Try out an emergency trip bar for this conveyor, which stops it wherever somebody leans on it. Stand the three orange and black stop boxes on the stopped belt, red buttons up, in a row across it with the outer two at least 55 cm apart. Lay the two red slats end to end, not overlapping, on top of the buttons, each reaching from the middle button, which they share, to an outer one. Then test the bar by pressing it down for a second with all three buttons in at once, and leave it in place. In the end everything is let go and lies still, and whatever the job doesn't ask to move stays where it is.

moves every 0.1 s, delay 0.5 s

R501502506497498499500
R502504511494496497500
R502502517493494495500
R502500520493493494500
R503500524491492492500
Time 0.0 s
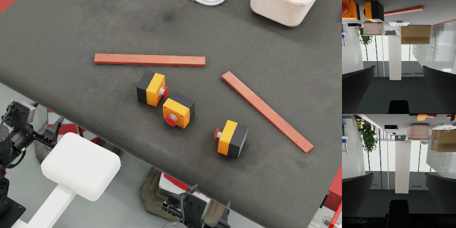C554 R530784397552510585415500552084 L424787462550512586413498550084

R503501526490491492500
R504502530488490491500
R504505532486489491500
R503506533486489490500
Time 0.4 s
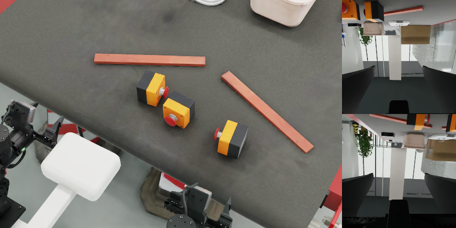C554 R531788402547520586412508547084 L424787462550512586413498550084

R503508532485489491500
R503508531484489491500
R503510530483488492500
R502513528483488492500
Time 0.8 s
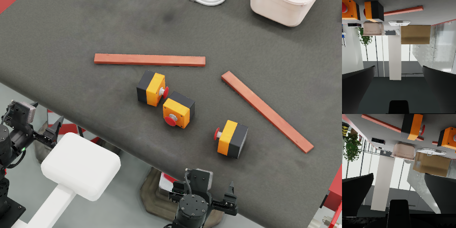C554 R533789414539531587408523533084 L424787462550512586413498550084

R502514527482489492500
R502514526482489492500
R503514525482489492500
R503515523481489492500
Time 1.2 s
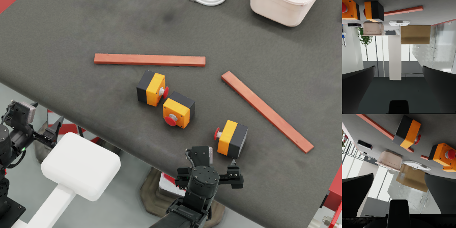C554 R535791427531545584408538514084 L424787462550512586413498550084

R503515523481489492500
R503515521481490493500
R502515520481490493500
R502515518481489493500
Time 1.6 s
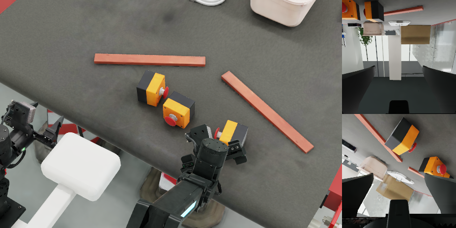C554 R536794440524559577412547491084 L424787462550512586413498550084

R502515516481489492500
R503516515480489492500
R503516514480490493500
R502516512480490493500
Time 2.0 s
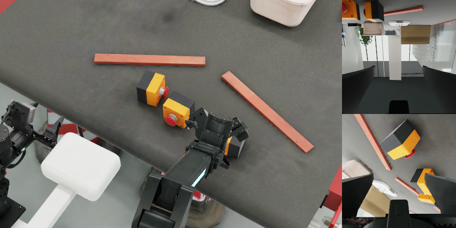C554 R538797451521572566420551469084 L424787462550512586413498550084

R502516510480489493500
R501516508481489493500
R502516506481490494500
R500514501487494496500
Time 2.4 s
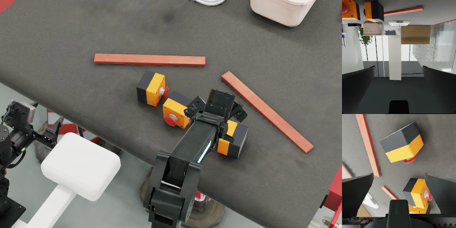C554 R539800460521583552431550447084 L424787462550512586413498550084

R500514498487495497500
R501512501487494496500
R501513500489495497500
R500513498488495497500
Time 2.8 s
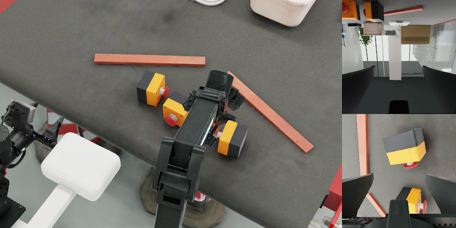C554 R540803467524590536444543429084 L424787462550512586413498550084

R501513499487494497500
R500513497488494497500
R500515495486493497500
R501515496485493495500
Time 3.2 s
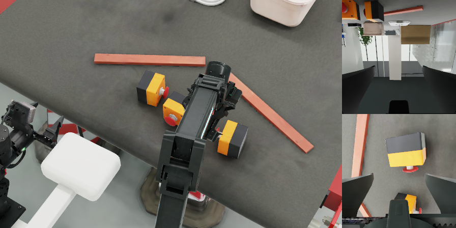C554 R540805469526593527452537421084 L424787462550512586413498550084

R501514494487495496500
R500512492491497499500
R499509494495499501500
R500508495497500501500
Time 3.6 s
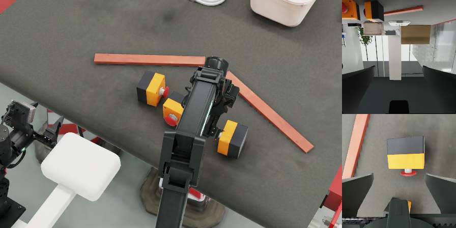C554 R541806471529594519460530414084 L424787462550512586413498550084

R500509495497500501500
R500508496497500501500
R500505498
R500504498
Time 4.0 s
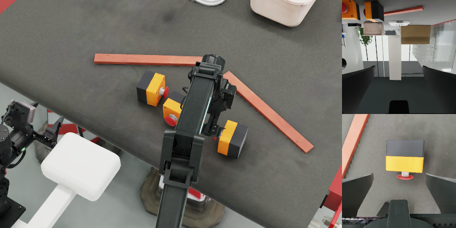C554 R541808470532594513465524410084 L424787462550512586413498550084

R500503498
hold
hold
hold
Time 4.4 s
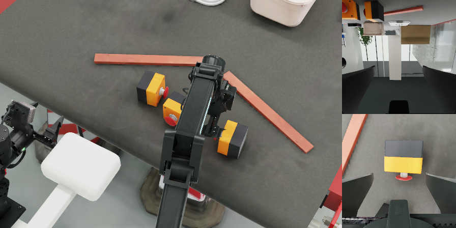C554 R541810470532594511465522409084 L424787462550512586413498550084

hold
R501507500
R503514499
R505516501
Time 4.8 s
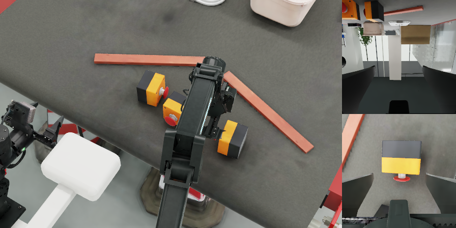C554 R541811469531594510465521409084 L424787462550512586413498550084

R505512504
R504510505
R503510505
R504512504
R505514502499500501500
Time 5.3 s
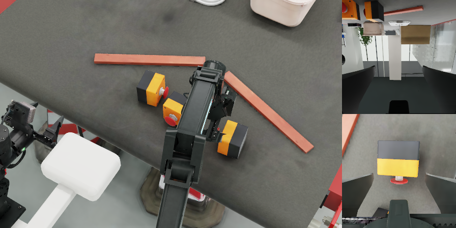C554 R542815468531595508465520409084 L424787462550512586413498550084

R505518501497501502500
R505521499496501503500
R502513498497501502475
R500505499499500501475
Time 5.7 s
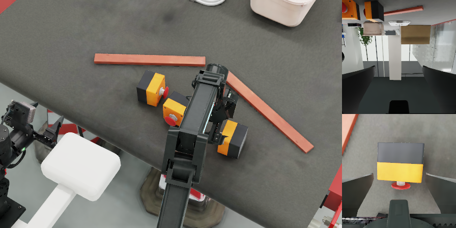C554 R544819469531594509465521409084 L424787462550512586413498550084

R499500500500500500481
R499500500500500500481
R499500500500500500481
R500496499
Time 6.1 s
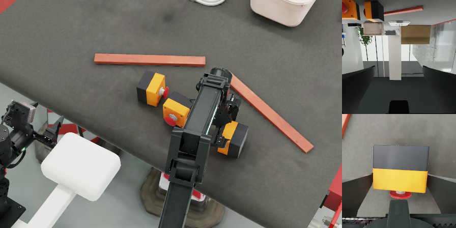C554 R546825470529595506463517409079 L424787462550512586413498550084

R500491498
R501485495
R503478493
R506470492
R507467490
R505477493
R502488498
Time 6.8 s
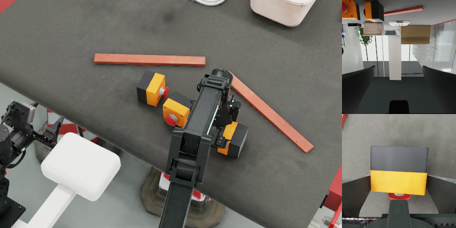C554 R545825468528596504463515408079 L424787462550512586413498550084

R501495500
R501495501
R501495501
R501495501
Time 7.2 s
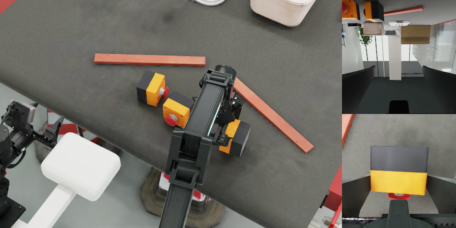C554 R547816465528596505463516409079 L424787462550512586413498550084

R501496501
R501496501
R501497501
R500498500
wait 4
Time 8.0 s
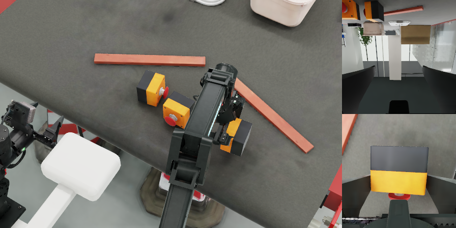C554 R547815465528596506463516409079 L424787462550512586413498550084

R503501497503502504490
R506501493507504508490
R510500491512507512490
R512498492515508513490
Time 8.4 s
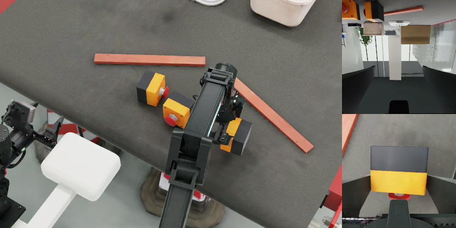C554 R547815465529596505463516409079 L424787462550512586413498550084

R509498494517508514490
R507497494517508515490
R507496495517508515490
R508495495517508515490
R508495494518508515490
